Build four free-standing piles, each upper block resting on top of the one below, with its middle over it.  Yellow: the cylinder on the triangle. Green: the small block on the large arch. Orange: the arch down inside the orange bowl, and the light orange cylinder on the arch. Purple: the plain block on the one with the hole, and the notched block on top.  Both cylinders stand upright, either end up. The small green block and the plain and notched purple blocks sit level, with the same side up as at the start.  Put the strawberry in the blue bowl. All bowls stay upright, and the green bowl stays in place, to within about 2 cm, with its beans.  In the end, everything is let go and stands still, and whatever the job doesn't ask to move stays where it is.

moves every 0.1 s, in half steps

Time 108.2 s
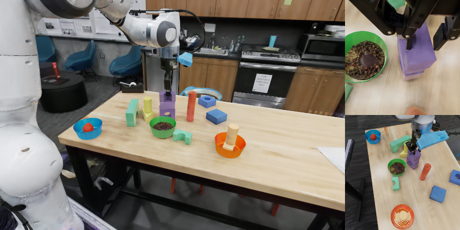C530 R497589458499600499490499401035e438491359

R501448498
R502438494
R509438469502506501500
R515440446502510501500
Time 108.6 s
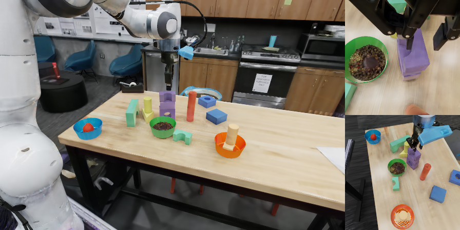C530 R498582457500600499489498401035e437490358

R525460420502516501500
R528478406502518501500
R523494396504518501500
R509502416503514503500
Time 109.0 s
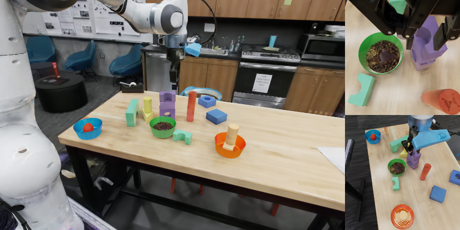C530 R505578446500600497481497402035e435488353

R506512419506514502500
R506520417506514502500
R513526411508514501500
R509522429508512501500
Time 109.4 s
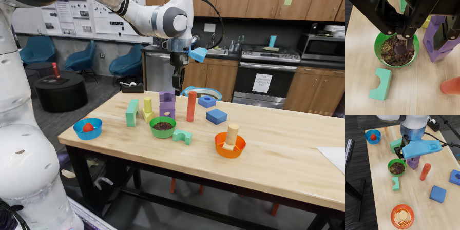C530 R508580435499600495474495403035e433486348

R510530431509512499500
R510538431509512499500
R513548424511514500500
R507540439511512500500
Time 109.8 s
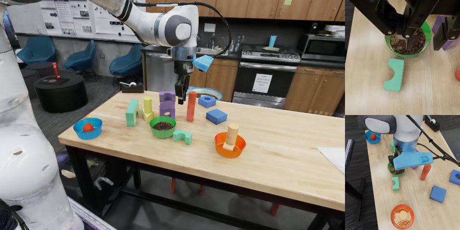C530 R511586425499600495468495405035e432485345

R504550446509512499500
R502560454509512499500
R501570456509514499500
R501558462509512499500
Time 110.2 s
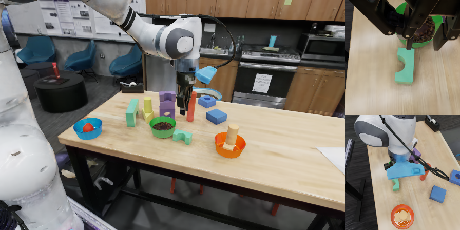C530 R513594418499600496463496407035e432485344

R501556475509510499500
R501552485509508499500
R498552493509506499500
R499548496507506498500
